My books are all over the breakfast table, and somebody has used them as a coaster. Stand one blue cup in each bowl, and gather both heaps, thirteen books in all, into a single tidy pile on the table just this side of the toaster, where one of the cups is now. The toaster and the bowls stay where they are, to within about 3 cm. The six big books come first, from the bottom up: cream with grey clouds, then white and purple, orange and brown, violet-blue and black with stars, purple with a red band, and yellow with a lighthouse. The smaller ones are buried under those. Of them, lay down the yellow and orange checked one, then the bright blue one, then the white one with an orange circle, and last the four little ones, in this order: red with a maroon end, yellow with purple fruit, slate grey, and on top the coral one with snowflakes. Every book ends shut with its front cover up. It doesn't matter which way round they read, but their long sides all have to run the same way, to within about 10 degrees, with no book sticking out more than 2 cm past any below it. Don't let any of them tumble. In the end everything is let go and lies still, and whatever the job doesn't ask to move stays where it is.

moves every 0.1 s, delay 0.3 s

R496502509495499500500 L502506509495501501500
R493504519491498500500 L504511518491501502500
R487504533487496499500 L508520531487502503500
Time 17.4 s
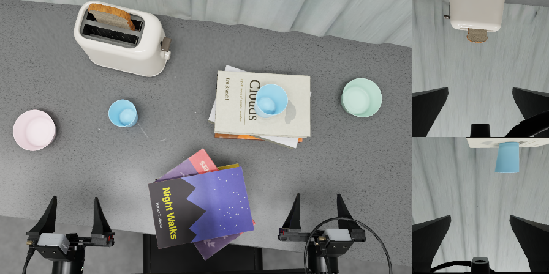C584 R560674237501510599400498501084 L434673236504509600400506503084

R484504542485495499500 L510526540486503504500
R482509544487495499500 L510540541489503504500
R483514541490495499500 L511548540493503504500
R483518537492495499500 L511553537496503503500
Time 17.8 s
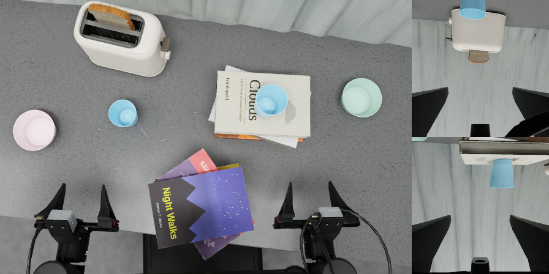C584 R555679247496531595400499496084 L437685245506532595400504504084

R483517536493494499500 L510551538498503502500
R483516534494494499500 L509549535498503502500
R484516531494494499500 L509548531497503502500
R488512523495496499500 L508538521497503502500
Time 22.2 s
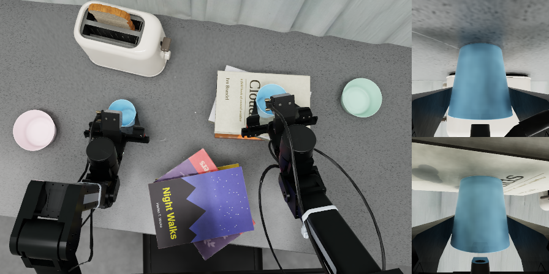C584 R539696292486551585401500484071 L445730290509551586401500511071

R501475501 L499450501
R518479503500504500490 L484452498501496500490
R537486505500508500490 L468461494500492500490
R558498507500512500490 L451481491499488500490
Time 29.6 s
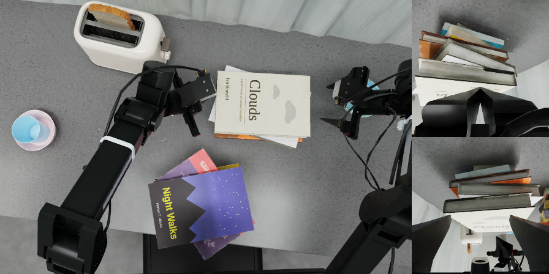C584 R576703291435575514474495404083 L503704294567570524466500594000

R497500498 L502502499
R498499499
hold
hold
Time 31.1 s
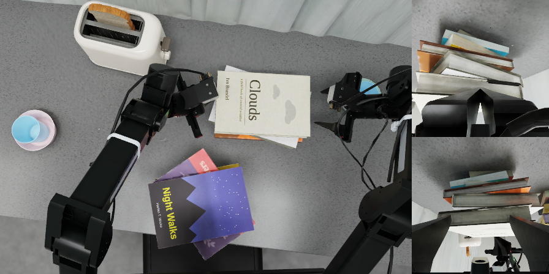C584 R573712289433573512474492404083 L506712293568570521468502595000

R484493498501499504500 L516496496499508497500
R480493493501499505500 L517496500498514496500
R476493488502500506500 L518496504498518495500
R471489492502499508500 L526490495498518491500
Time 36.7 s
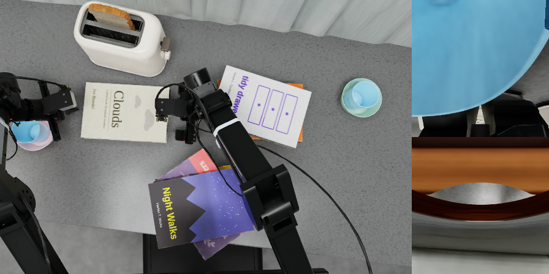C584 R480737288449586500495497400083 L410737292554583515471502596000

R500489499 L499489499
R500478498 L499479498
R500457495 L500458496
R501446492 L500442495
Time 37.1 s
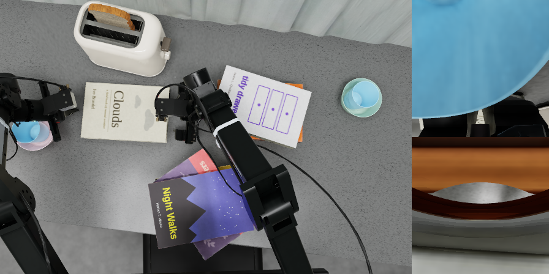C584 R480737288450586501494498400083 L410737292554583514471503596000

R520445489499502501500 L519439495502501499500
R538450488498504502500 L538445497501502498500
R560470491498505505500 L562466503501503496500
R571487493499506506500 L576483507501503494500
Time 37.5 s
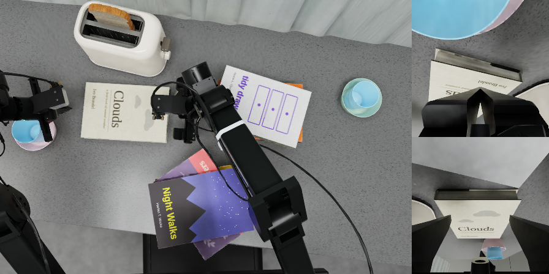C584 R481717286449586502495500400083 L411719290554583516471501596000

R573497494499505507500 L578493510501503494500
R569496494500505507500 L576493512502502495500
R567493494500504508500 L575491512503502495500
R568494493499504509500 L575490513503502494500
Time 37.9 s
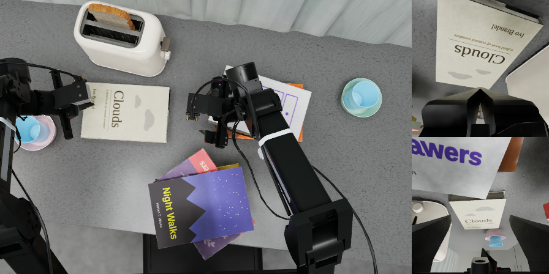C584 R507709284445583505486497401083 L437711292559580511477503597000

R568495492499504509500 L575491513502502494500
R568495490499504508500 L575491513502501494500
R566494490500504508500 L576494511501501494500
R566494491500504508500 L577495511501502494500
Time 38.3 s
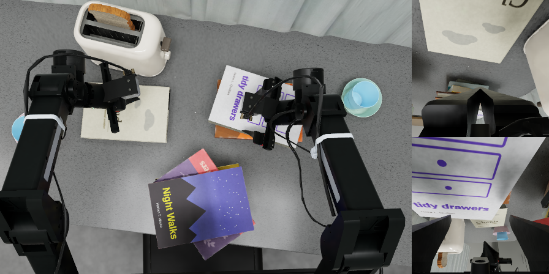C584 R534708284438578511478496403083 L465708296564576510482502598000

R560497491500504508500 L571496511501502494500
R555499491500503508500 L565497509500502495500
R532508493500501506500 L541507507500500496500
R514517494499500504500 L520517504
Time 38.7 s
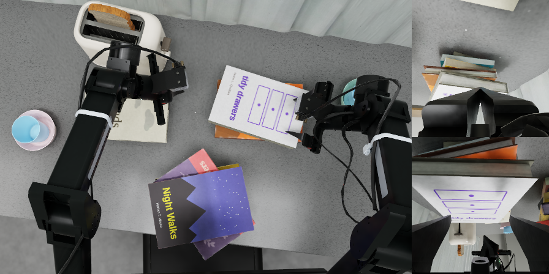C584 R561706283434573517471496404083 L494708300568573508487501599000

R500513497499499503500 L506513504
R497505498500500503500 L501505505
R497500498 L501498505
R497499498 L501498504
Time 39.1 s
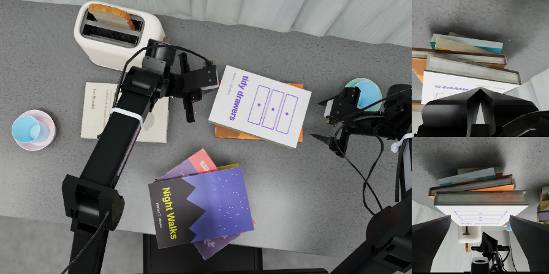C584 R571710281432571518470495405083 L505712301570571507487503599000

R498497499 L501498504
R498497498 L501498504
R498498498 L501498503
R499499499 L501499502
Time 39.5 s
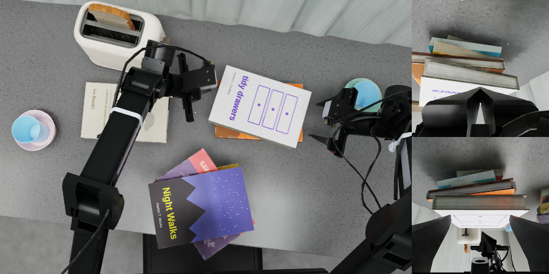C584 R571711281431570518470495405083 L505712301570571507487502599000

hold
hold
hold
hold
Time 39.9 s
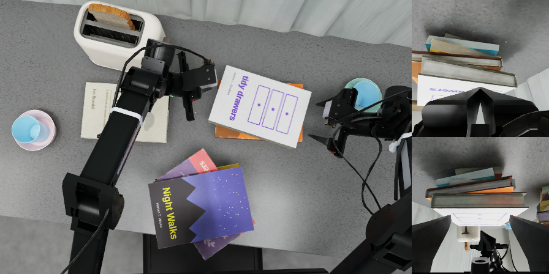C584 R570710281430569518470494405083 L505712302571570508487502599000

hold
R499509501 L502509500
R498519502 L503518500
R495524503 L506524498
R492525502 L508524496
R490514503 L512513494500502499500
R489506504501500502500 L513504493500503498500
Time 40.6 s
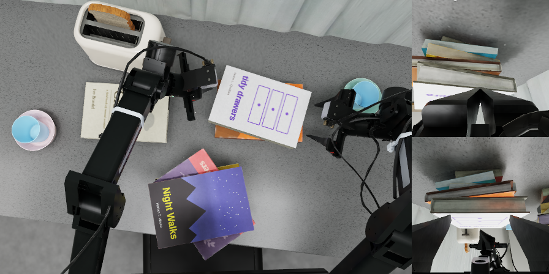C584 R570715281430569518470494405083 L506717302571570509486502599000

R488500504 L513499491499503497500
R487498504501499504500 L515497490499503496500
R483494505502498506500 L522493485498506494500
R478490506503498508500 L529487479498509492500
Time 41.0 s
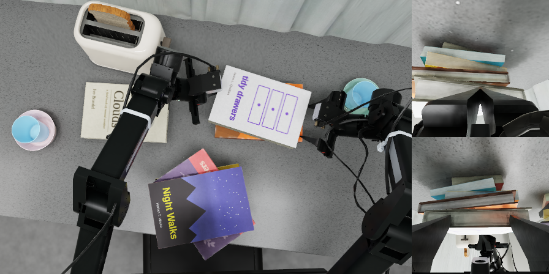C584 R567719281430569518469494405083 L509720301571570508488501599000

R472487507504497510500 L537482474497511490500
R467484508504496513500 L544478468497513487500
R462477510505496515500 L549469466497515484500
R458471512506497517500 L554461463498517481500
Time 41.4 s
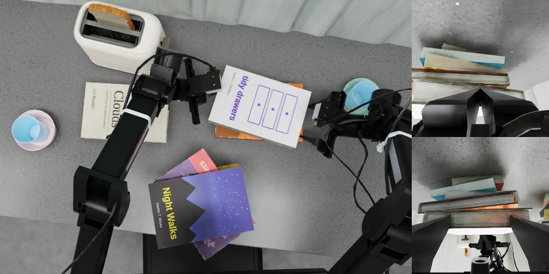C584 R567719281430569518469494405083 L509721301571570508487502599000

R452454512507496518500 L547445464498517481500
R445438512507496518500 L540428464497517481500
R426434512507494518500 L519424463497516480500
R411439512507491518500 L502430463497515480500
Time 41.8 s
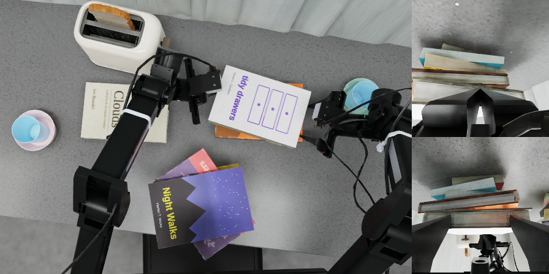C584 R567717282430569518469494405083 L508720301570571509487501599000

R401446509506490518500 L491440462495514480500
R400449505505489518500 L491445462494513478500
R402449504506488518500 L492443463494512477500
R403449503507487517500 L493439466496511475500
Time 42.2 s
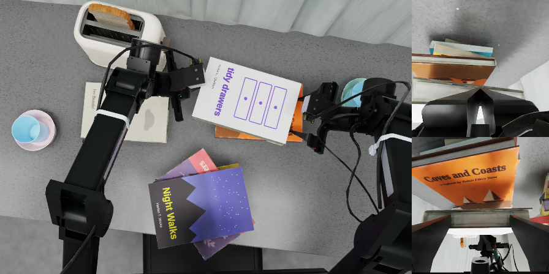C584 R551703283430569517472495404083 L491706301567573512484498599000

R402452502508487516500 L493441470497510474500
R401454502509486515500 L492444474497509474500
R400464502509485515500 L491455477498507475500
R399473502509484514500 L491463480499506474500
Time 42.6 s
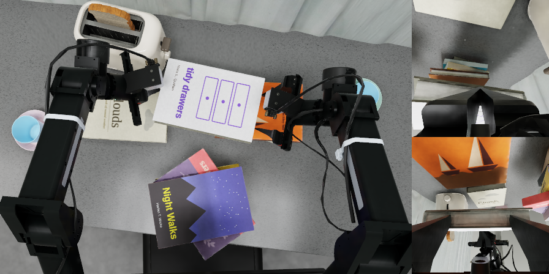C584 R528694284428568512479495402083 L467698298565575514480500598000

R400485502508483514500 L492472485500505474500
R400492501506483513500 L494479488499504474500
R406498499506483514500 L501489491500503474500
R410502497507484514500 L506495493500503474500
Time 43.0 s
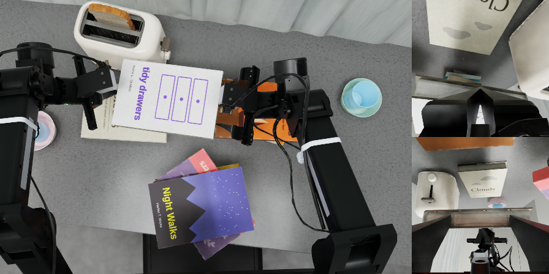C584 R503692287426567509487499401083 L442697295562577516476499597000

R421507494507486515500 L518502496501503474500
R429510492507487515500 L527507497501503474500
R436511491507488515500 L535509498501504474500
R439512490507489514500 L538510498501504474500
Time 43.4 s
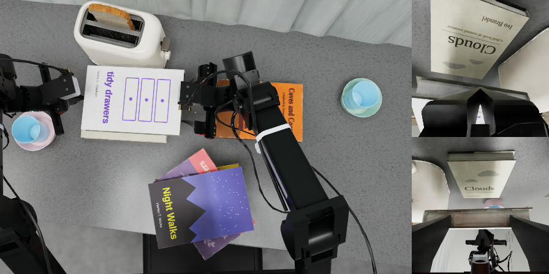C584 R484703289426567504494499400083 L423708293561577518472500596000

R440512489507489514500 L538511497500504474500
R440512489507489514500 L539511497500503474500
R447508489506490513500 L541503497499503475500
R454502489505491511500 L542495498499503477500
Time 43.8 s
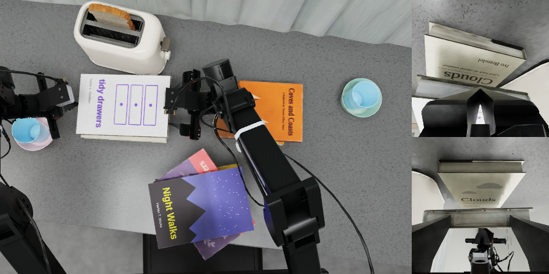C584 R477717290426567503495500400083 L416724293561577518472500596000

R462494491505492510500 L542486499500503479500
R468491492504493509500 L540485497500502481500
R472491492503493508500 L534489496499502484500
R476494493503495507500 L529494496498502487500
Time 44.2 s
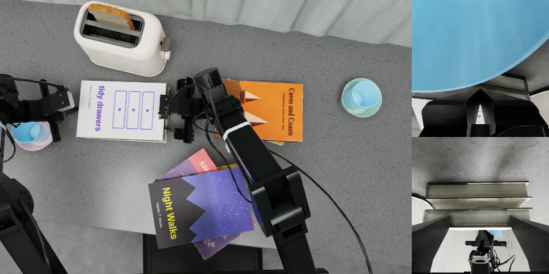C584 R475729289428569503495498400083 L413733292562576517472501596000

R485496496502496505500 L519496497499501491500
R494500499502498502500 L508497498500501494500
R503503500501500501500 L500498498500500496500
R511506501500501499500 L491498498499500499500
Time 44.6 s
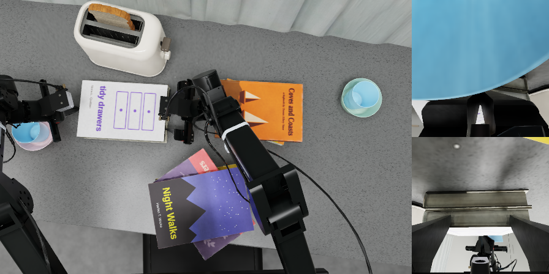C584 R475731288429570503494498400083 L413733292564574518472501596000

R513498502 L488492499
R512488505 L490487498499500500500
R505489504 L495491495
R500495503 L500496495
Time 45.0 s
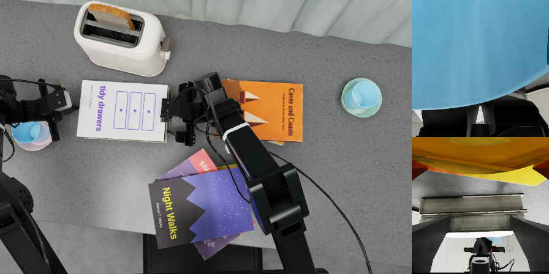C584 R477732287429570501494496400083 L411732294565573520471500596000

L501497497
R499501501 L502497497
R499501502 L502498496
R499501502 L502499496
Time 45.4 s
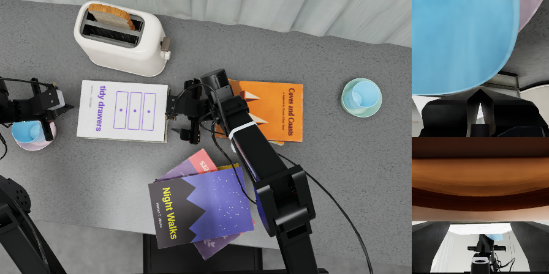C584 R479729288429570502493497400083 L409730293565573520471500596000

R499501502 L501498498
R499501502 L500498499
hold
hold
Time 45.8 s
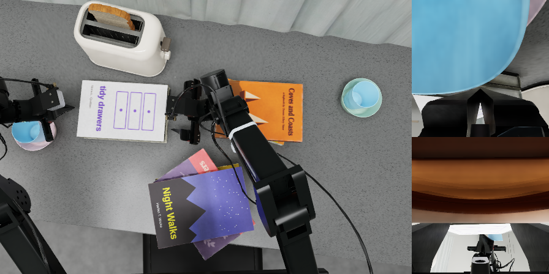C584 R479729288429570503494497400083 L409730292566573519471502596000

hold
hold
hold
hold
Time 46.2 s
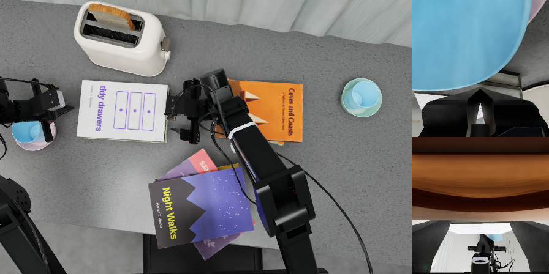C584 R479729288429570503494498400083 L409730292566573518471502596000

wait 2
R500489499 L500489499
R500478499499500500500 L500479498
R512461497 L512464497500501499500
R523451496500501501500 L524456495
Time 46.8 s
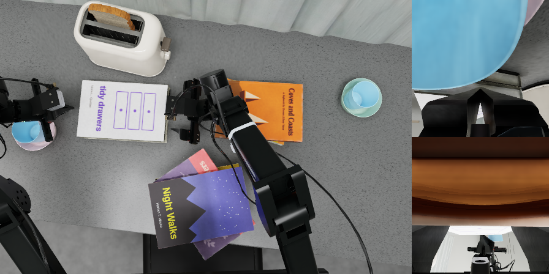C584 R479729288429571503493498400083 L409729292566573518471502596000

R548464496500502502500 L550469496500502497500
R567484496499503502500 L569486498501503495500
R578500495497503502500 L578501501501503494500
R577501495498502502500 L577503502501502495500
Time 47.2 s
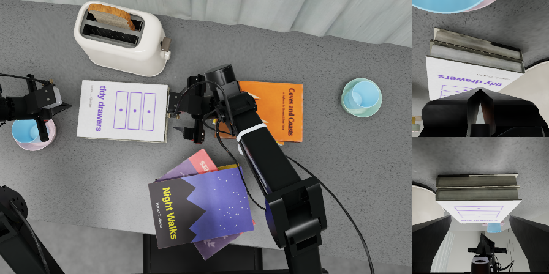C584 R486714288429570505493500400083 L417714291566573518473501596000

R572499495499501503500 L575501504502501495500
R571498494499500503500 L575500504502501495500
R572499493499501503500 L576501504502502494500
R572500493498501503500 L576502503501502494500
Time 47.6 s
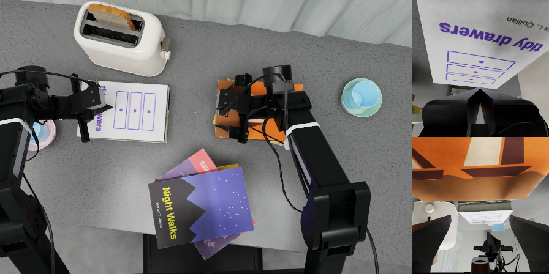C584 R517715289429570507487497401083 L447715290570570513479502598000

R572501493498501503500 L576501502501502494500
R571501493499501504500 L576501502501502494500
R565500492499501504500 L570503502500501495500
R559500492499501504500 L564505502500501496500
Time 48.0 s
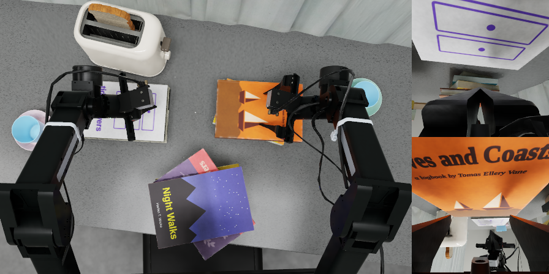C584 R546716289428569510483497401083 L476716291574567511484501599000

R541499493498500504500 L547505503500500497500
R528499493498500503500 L533505504
R511498494498500503500 L514505504
R501497495 L504504504
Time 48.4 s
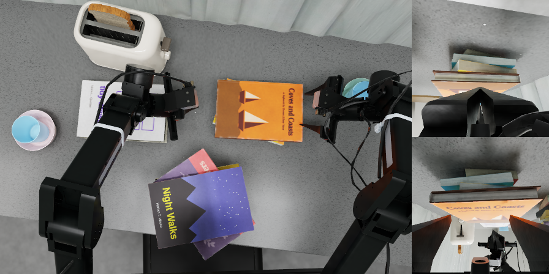C584 R571717289427567513480498402083 L501717291577563508489501599000

R497497496 L500503504
R497497497 L500503503
R497497497 L500503503
R497497497 L500503503
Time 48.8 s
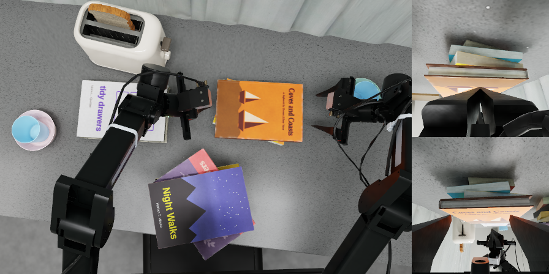C584 R574717289427567512481497402083 L505717291577563509488502599000

R498498498 L500503502
R498498499
hold
hold
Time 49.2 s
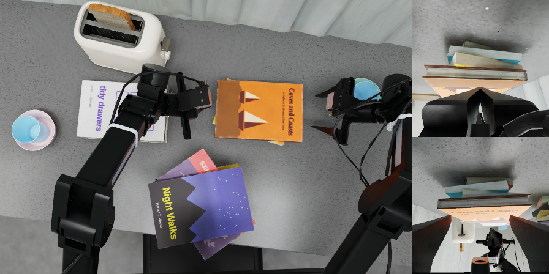C584 R574717288426566512481496402083 L505718292577563509487502599000

hold
R499510501 L501509500
R498519502 L502518501
R494524502 L506521500
R491522501 L509519499
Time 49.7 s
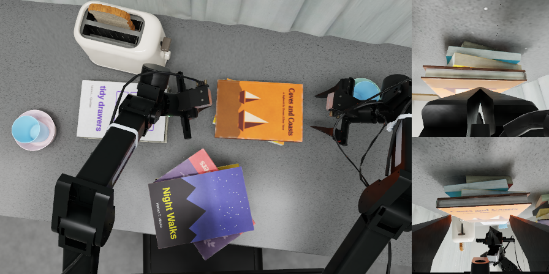C584 R573717288425566512481496402083 L505719292578562510487501599000

R489512502501500500500 L514508496501502498500
R487504502501500502500 L515500494500503497500
R488499500 L513497495499506497500
R488496499501500503500 L512497495498510497500
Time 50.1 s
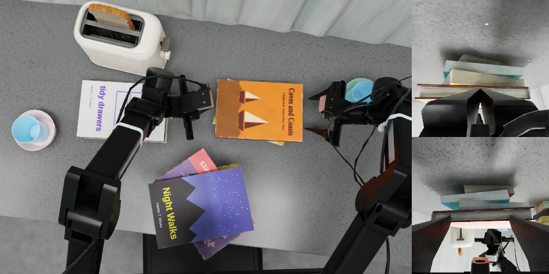C584 R570725288425565511482495402083 L507726292577563509487502599000

R486495495501500503500 L513496497498514496500
R484495492501500504500 L514495498498517495500
R478491497501499507500 L522489490498516492500
R474487503502499509500 L530483480498513489500
